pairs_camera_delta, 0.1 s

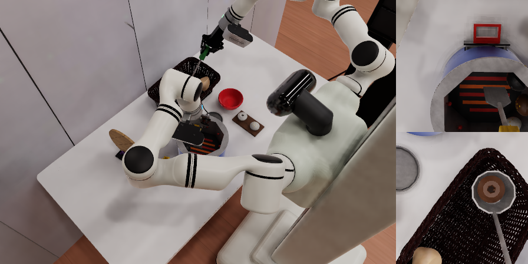R 28 -307 1286, -48 44 76, -87 -27 -40, 18. L -1 -25 1088, 10 24 96, -95 -25 17, 19. Camera 1202, 0 -53 -85

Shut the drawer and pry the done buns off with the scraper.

R: position x=-4 y=-24 z=+46 rotation rx=+4.6 ry=-7.2 rz=-0.1 grip=-18 | L: rotation rx=+0.1 ry=-0.1 rz=+0.0 grip=-19
